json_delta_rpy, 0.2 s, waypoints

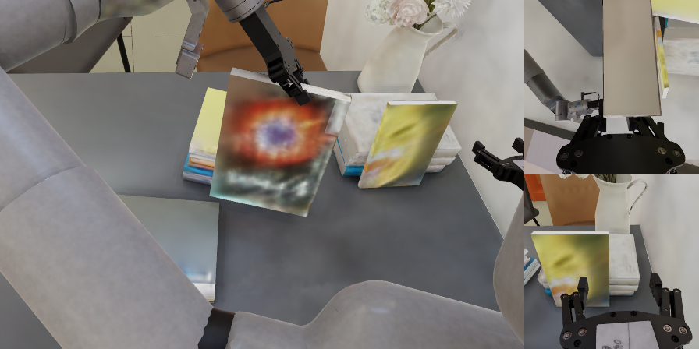R 490 -166 221, 87 39 -30, 42 -91 3, 70. L 422 176 282, -10 -72 -69, 97 8 -22, 22. Camera -70 197 737, 59 0 -81, 23 -96 17

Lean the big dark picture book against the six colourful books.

{"left": {"position": {"x": 2.6, "y": 2.0, "z": 0.8}, "rotation": {"roll": 0.1, "pitch": -0.3, "yaw": 0.4}, "grip": 0.00}}
